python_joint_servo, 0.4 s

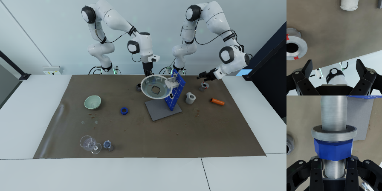R joints 17 -3 31 -121 -12 138 -55, 419 42 204, 33 14 -93, 86 36 36, 37. L joints 10 -12 9 -132 -12 93 27, 341 501 148, -32 -39 -86, 6 -92 39, 88. Camera 1044 -33 878, -59 3 -81, 2 100 2
right.servo_j([0.296, -0.050, 0.545, -2.114, -0.216, 2.414, -0.954])
right.gripper.move(0.037)
left.servo_j([0.169, -0.211, 0.159, -2.304, -0.207, 1.624, 0.465])
left.gripper.move(0.088)

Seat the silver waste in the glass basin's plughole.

right.servo_j([0.280, 0.024, 0.541, -2.192, -0.988, 2.700, -0.281])
right.gripper.move(0.000)
left.servo_j([0.231, -0.226, 0.110, -2.352, 0.007, 1.806, 0.089])
